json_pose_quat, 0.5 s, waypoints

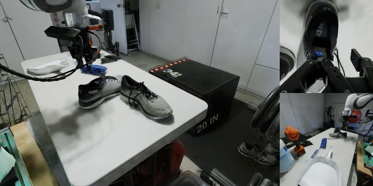R 423 41 160, -1 4 -100, -33 94 4, 40. Camera 145 -606 436, 57 63 -53, 73 -68 -3
{"arm": {"position": [0.423, 0.041, 0.160], "rotation": [0.002, 0.167, -0.986, -0.022], "gripper": 0.040}}

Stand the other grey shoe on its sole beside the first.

{"arm": {"position": [0.419, 0.043, 0.060], "rotation": [0.003, 0.167, -0.986, -0.022]}}
